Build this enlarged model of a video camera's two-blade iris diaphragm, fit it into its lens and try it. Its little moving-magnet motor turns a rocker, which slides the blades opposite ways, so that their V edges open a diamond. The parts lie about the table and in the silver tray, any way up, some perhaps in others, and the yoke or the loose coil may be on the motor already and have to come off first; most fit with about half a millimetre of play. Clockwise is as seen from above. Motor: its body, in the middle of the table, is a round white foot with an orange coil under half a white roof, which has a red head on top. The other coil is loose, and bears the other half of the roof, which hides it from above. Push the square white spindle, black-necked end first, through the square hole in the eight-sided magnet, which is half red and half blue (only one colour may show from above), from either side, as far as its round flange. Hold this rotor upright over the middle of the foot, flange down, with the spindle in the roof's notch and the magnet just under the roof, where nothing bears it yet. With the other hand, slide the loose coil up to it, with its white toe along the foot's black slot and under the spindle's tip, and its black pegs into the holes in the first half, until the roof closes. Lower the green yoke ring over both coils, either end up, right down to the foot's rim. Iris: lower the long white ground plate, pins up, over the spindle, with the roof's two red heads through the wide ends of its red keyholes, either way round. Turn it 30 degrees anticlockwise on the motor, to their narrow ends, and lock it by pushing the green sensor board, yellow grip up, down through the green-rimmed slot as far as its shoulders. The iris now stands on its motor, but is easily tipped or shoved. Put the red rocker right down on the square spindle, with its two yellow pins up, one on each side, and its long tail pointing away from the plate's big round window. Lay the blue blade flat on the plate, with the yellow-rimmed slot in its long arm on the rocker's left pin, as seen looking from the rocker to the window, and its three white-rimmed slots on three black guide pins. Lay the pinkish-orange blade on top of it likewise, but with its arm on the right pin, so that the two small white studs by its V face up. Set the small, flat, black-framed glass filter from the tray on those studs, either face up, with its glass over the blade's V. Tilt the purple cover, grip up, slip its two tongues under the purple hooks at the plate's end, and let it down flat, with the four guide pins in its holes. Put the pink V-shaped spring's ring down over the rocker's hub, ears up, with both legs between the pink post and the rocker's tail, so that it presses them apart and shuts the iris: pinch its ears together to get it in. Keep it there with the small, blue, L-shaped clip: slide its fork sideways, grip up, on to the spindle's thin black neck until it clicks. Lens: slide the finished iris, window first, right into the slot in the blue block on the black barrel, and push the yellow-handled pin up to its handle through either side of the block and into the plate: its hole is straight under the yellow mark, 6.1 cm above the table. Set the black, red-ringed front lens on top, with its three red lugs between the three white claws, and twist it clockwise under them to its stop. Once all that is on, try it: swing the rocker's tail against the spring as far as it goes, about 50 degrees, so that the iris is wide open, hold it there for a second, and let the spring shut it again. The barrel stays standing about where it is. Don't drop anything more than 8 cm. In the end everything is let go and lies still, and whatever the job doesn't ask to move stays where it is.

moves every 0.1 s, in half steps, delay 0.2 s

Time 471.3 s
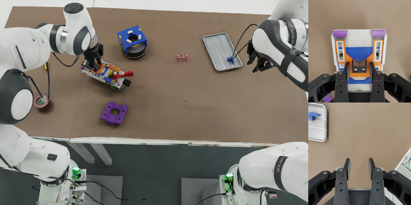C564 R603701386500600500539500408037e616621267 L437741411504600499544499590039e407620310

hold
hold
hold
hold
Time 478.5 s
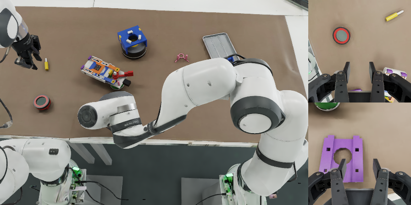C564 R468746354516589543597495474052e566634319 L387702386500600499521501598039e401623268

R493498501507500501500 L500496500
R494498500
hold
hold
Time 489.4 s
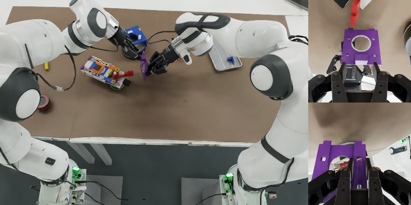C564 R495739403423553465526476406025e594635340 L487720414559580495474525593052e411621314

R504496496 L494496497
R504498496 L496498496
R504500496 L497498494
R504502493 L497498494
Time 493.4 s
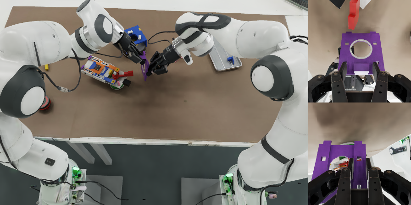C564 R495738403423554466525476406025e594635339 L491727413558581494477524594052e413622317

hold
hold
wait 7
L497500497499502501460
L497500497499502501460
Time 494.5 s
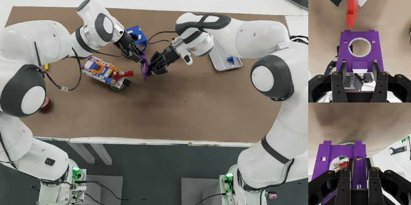C564 R495738402423554466525476406025e594635339 L492726414559581494477524594052e413622318

L497500497499502501460
L497498500499500501464
L499498499499502501474
L499498499499502501474
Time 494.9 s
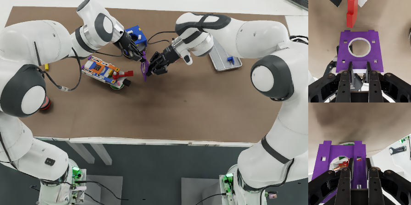C564 R495738402423554465525476406025e594635339 L491726414559581494477524594026e413622318

L499498499499502501474
hold
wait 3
R503502503
R504502501
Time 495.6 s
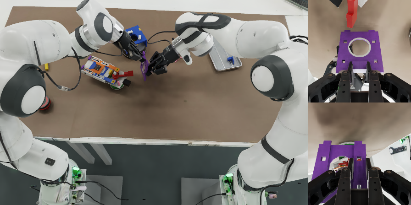C564 R495738402423554465525476406025e594635339 L491726414559581493477524594026e413622318

R504504501
R504504501
R503502500
R503502500
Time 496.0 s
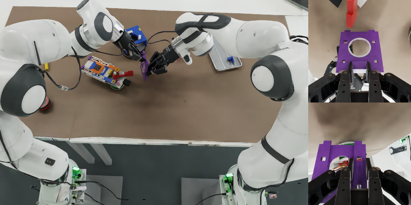C564 R495738402423554465525476406025e594635339 L491726414558581493478524594026e413622318

R503504500
R503502500
R503502500
R503502500
R503502500
R503502500
R503502500
R501498499
R500494497
R500494497
R500494497
R500494497
R500494497
R500494497
R500494497
R500494497
R500494497
R499494499
R499494499
R499494499
R497494500
R497494500
R497496500
R497496500500500500515
R497496500500500500515 L499504499
R497496500500500500515 L499504499
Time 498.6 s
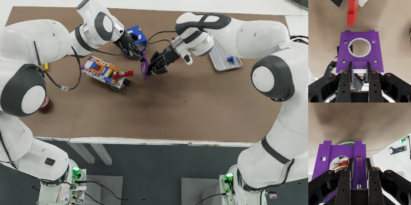C564 R495737402423554466525476406025e594634339 L491726414558581493478525594026e413622318

R497498500499500501508
R497504497 L500496508
R497510494 L501494513
R497510494 L501494513
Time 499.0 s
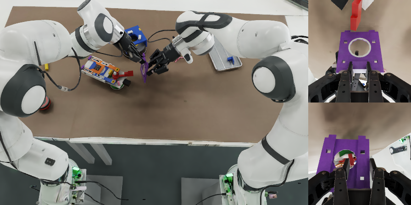C564 R495736403423554466525477406040e594634338 L491727412558581491478526594026e413622318

R497510494 L501494513
R497510494 L500494511
R497508497 L500494508
R496506499 L500496506
R496502501
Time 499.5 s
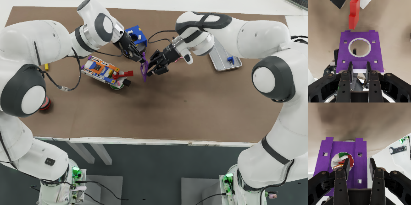C564 R495737402423554466525477406040e594634338 L491727413558581492477525594026e413622318

R496498501
R497496503
R497494503
R499496504
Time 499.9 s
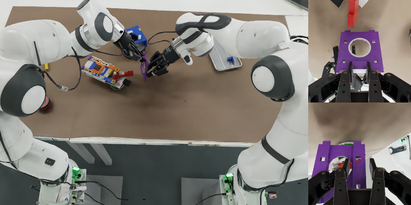C564 R495738402423554465525475406040e594634339 L491726414558581493477525594026e413622318

R499496504
R499496504
hold
hold
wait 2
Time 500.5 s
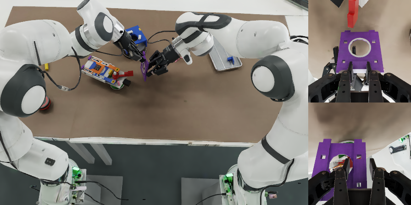C564 R495737402423553465525476406040e594634339 L491726414558581493477525594026e413622318

hold
R511494506
R521488510
R540474517
R554464523
R568460523504498493500
R576458520507498490500
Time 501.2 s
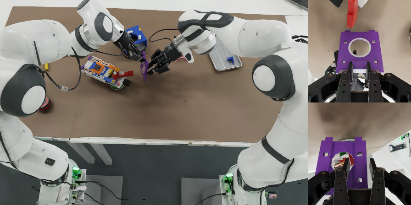C564 R497735404422552465525475406040e595634339 L491726414558581493478524594026e413622318

R588458506511496480500
R596458492516494473500
R585464483516494473500
R591468472517496472500
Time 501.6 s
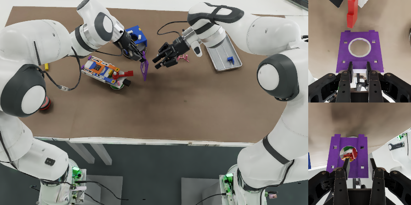C564 R506729409422553466525477406040e598632337 L491726414558581493478524594026e413622318

R599474464516496470500
R610476458517496469500
R589482462514496475500
R591480461514498475500 L501482499
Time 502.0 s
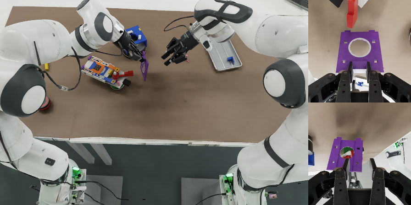C564 R517724409429563469526482405040e599628329 L491726414558581493478524594026e413622318

R596482458514496472500 L499462499
R606480456516496470500 L499442499
R586484462513498476500 L497444497
R591480461514498475500 L492436494501500504490
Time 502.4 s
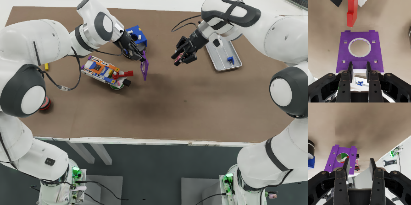C564 R528721407436572472526486405040e600623320 L491725414558581493478524595026e413622317

R596480458516496473500 L487432493501500510490
R606478456517494469500 L484422493503502514490
R585482461513496476500 L487438493503502511490
R589478459514496475500 L483442494506504517490
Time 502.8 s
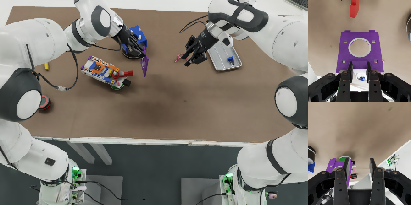C564 R539718404444579475527489404040e601621312 L491716414558581494480521596026e412621314

R595480459516496473500 L479450493508506523490
R606478456517494472500 L476448493510508527490
R585482461514496477500 L484458493508506520490
R588478458514496477500 L483458491510506521490
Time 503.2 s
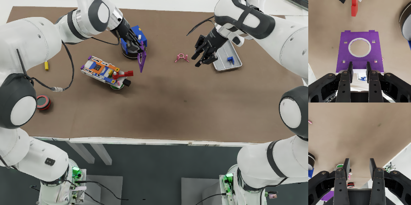C564 R550715402453586479528492404040e601619304 L489708414552586496482515597026e410620310

R595480456516494476500 L477460489510508524490
R606478456517492472500 L470456487511510528490
R585482461516492479500 L479462490508506523490
R586478459516492479500 L472468489508506523490
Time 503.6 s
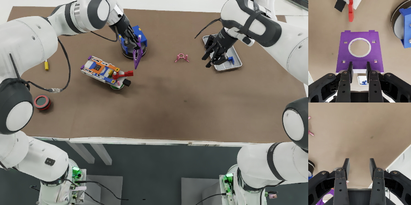C564 R561712399462591482529493404040e601618296 L485703413543590499487507599026e409619307

R593478458516490476500 L462478487508506525490
R606476456517490472500 L451482487510508530490
R585480461516490479500 L463484489508506523490
R586480459516490479500 L460492489510506524490
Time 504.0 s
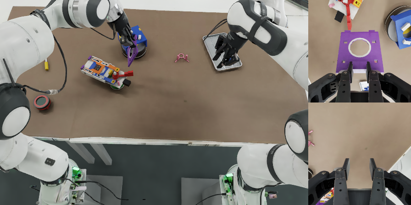C564 R572709396471595487530496405040e600618288 L481699412533594501493501600026e409619304

R592478456516490476500 L453502487510508527490
R602478455516490473500 L448512484511510531490
R608474455517488472500 L438524480513514535490
R609472454517488472500 L429534477515518541490
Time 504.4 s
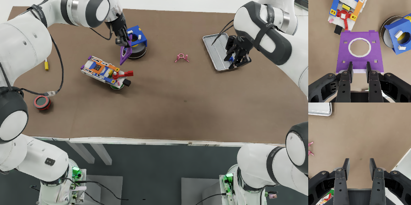C564 R583706393481598491533498405040e600618281 L475699412523597504499496600026e408619302

R599474455516488473500 L425542476514522545490
R588476458516490476500 L425548479515524547490
R561484465511492483500 L428550481513526547490
R540492472509492489500 L429552486513526547490
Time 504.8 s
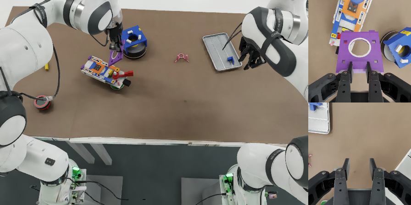C564 R596702390493600496536499407040e598619274 L466705410504600508511491599026e408619300

R528498477506494492500 L434554487513526547490
R524500482504494493500 L439552490513526544490
R523500483504494493500 L458536494510518533490
R521498485504494493500 L465534498508514528490
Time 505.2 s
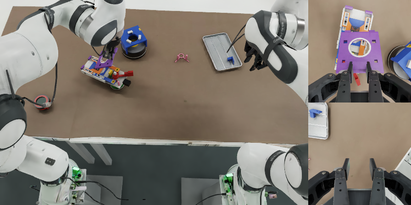C564 R600701388497600498537500407040e598620270 L456714407481597513526493596026e409618299

R516498484506496494500 L470530504510512527490
R509498489506496497500 L473530507508512525490
R503498494 L480530506508510523490
L489528508507508518490
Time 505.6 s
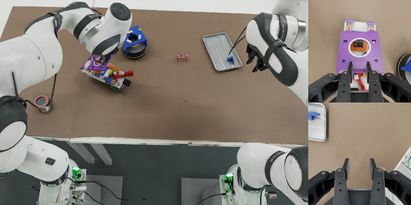C564 R603701386499600499538499408040e597621268 L450720406469594516536496593026e409619299

R496500504 L493524510507506516490
R494502506 L497522511507504516490
R496502507 L497520511507504516490
R497502506 L499520510507504516490
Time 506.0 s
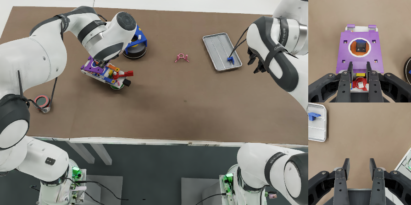C564 R603700385500600501539501408040e597622265 L447724405462590518542499591026e410619300

R500502506 L497518508506502514490
R500502506 L499512507506500511490
R500502506 L499504507506498509490
R499502504 L497498508507498507490
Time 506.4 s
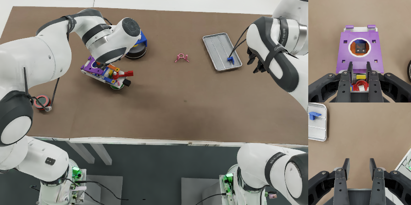C564 R603700386500600501540501408040e597622265 L447727405457588520544501590026e412619303

R499502504 L499494510508498506490
R499502504 L499494510507498504490
R499502504 L500494508507498504490
R499500504 L500496506506498503490
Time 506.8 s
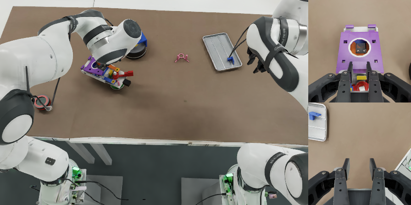C564 R603701386499600501540501408040e597622265 L447728405456588520544502590026e412619303

R499498504 L501498504
R500496503
R500494503
R499494501
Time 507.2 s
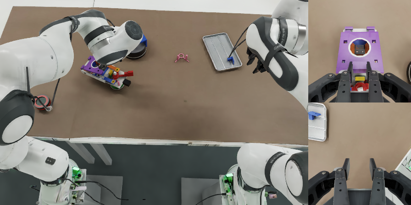C564 R603701386499600501540501408040e598621266 L447727406455587522544500590026e412619303

hold
hold
hold
hold
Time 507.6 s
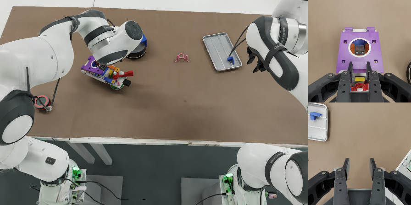C564 R603700386499600501540501408040e598621266 L447727406455586522544500590026e412619303

hold
hold
L500504503
L499508501499500501490
L497514503
